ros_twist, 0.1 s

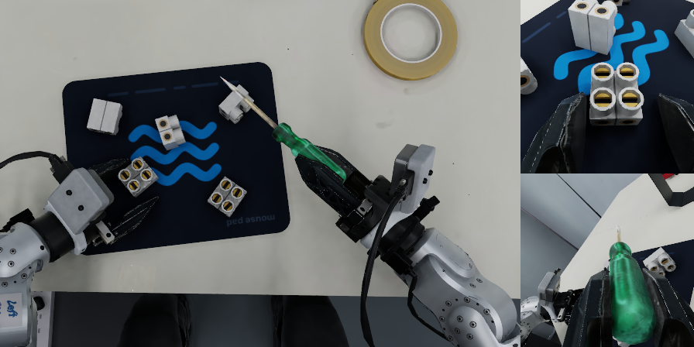R 243 -75 115, 69 72 -7, 48 -52 -70, 23. L 231 122 11, 54 -69 -47, -78 -63 3, 51. Camera 143 4 728, 14 -4 -99, -1 -100 4

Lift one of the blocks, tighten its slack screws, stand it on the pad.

right_twist: {linear: {x: -0.015, y: -0.074, z: 0.004}, angular: {x: -0.07, y: -0.06, z: 0.02}}
right_gripper: {position: 0.000}
left_twist: {linear: {x: -0.035, y: 0.046, z: 0.052}, angular: {x: 0.20, y: 0.15, z: 0.00}}
left_gripper: {position: 0.052}
